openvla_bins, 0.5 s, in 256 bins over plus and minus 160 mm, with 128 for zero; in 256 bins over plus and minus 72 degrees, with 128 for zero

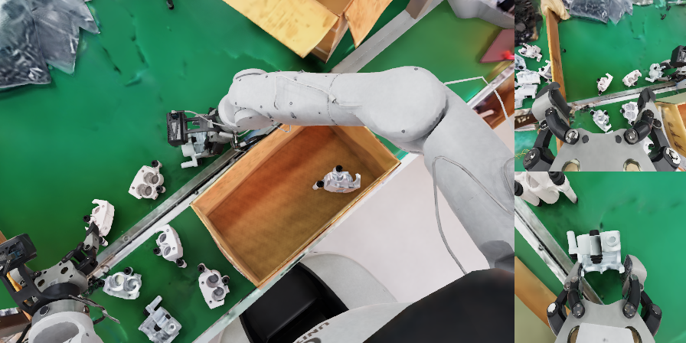R -131 -76 978, -52 26 82, -11 -97 24, 73. L -342 123 699, -38 -58 72, 87 -48 8, 120. Camera 958, 0 -22 -98

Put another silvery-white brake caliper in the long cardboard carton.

128 124 108 128 128 128 70 128 128 128 128 128 128 255
